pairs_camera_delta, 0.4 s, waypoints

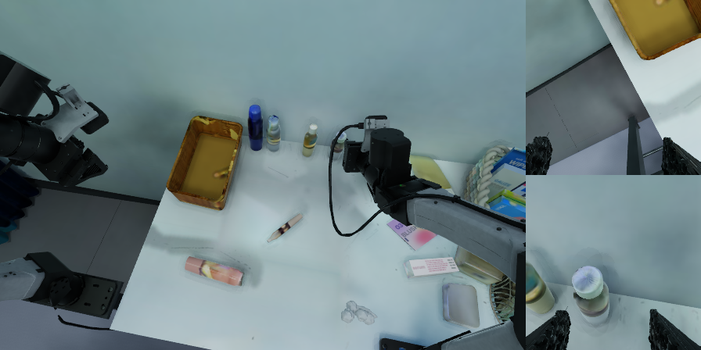R 238 -79 704, -2 -51 86, 100 -2 1, 51. L -325 -31 520, 17 15 97, 77 60 -22, 69. Camera 710, 0 -50 -87

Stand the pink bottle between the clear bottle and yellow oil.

R: position x=-1 y=+9 z=-16 rotation rx=+0.8 ry=-0.2 rz=-0.4 | L: position x=+48 y=+43 z=+7 rotation rx=+1.2 ry=+0.8 rz=+11.6 grip=-1
